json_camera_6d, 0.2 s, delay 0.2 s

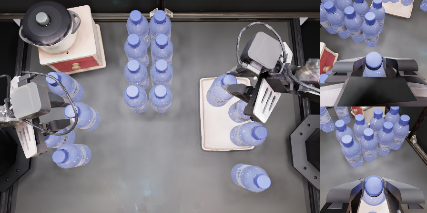R 148 -57 503, -61 -16 78, 43 -89 15, 28. L -193 12 507, 63 -8 77, 33 93 -17, 28. Camera 688, -1 -18 -98
{"right": {"position": [0.148, -0.057, 0.503], "rotation": [-0.664, -0.430, -0.612, 0.434, -0.888, 0.153], "gripper": 0.028}, "left": {"position": [-0.193, 0.012, 0.507], "rotation": [0.702, -0.363, -0.613, 0.330, 0.928, -0.172], "gripper": 0.028}}

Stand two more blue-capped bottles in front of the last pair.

{"right": {"position": [0.093, -0.008, 0.484], "rotation": [-0.685, -0.321, -0.654, 0.284, -0.944, 0.166], "gripper": 0.000}, "left": {"position": [-0.134, 0.022, 0.493], "rotation": [0.698, -0.311, -0.645, 0.256, 0.950, -0.181], "gripper": 0.000}}
